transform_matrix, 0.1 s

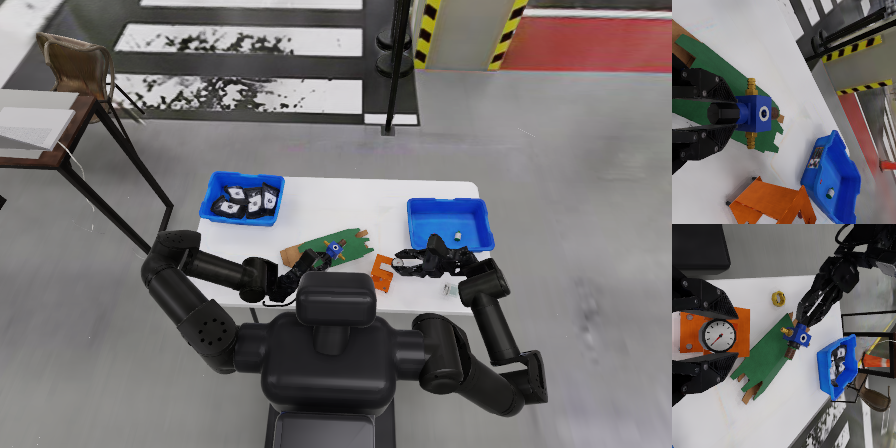R 361 -202 199, 24 78 -58, 96 -29 1, 39. L 392 44 138, 68 -47 -56, -64 -76 -14, 25. Camera -150 -28 1323, 50 3 -86, 5 -100 -1
right matrix: 0.156 0.957 0.243 0.361 0.559 -0.288 0.778 -0.202 0.815 0.015 -0.580 0.199; gripper: 0.039
left matrix: 0.364 -0.636 0.680 0.392 -0.451 -0.759 -0.469 0.044 0.815 -0.136 -0.563 0.138; gripper: 0.025

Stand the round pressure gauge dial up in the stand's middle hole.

right matrix: 0.168 0.960 0.223 0.349 0.582 -0.279 0.764 -0.231 0.796 0.002 -0.605 0.187; gripper: 0.000
left matrix: 0.365 -0.636 0.680 0.392 -0.450 -0.760 -0.469 0.044 0.815 -0.136 -0.563 0.138; gripper: 0.000
